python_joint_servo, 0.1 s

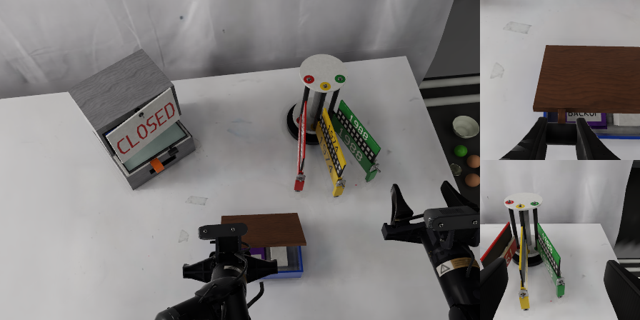R joints -1 35 -31 -1 17 1, 247 -307 310, 97 -4 -24, -4 -100 -1, 77. L joints -67 91 -63 34 54 -81, 221 17 157, 54 -5 -84, -8 -100 1, 22. Camera 3 7 944, 47 -3 -88, -11 -99 -2
right.servo_j([-0.015, 0.610, -0.546, -0.015, 0.301, 0.014])
right.gripper.move(0.077)
left.servo_j([-1.166, 1.586, -1.092, 0.590, 0.950, -1.420])
left.gripper.move(0.022)

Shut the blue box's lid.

left.servo_j([-1.182, 1.617, -1.016, 0.505, 0.882, -1.428])
left.gripper.move(0.018)
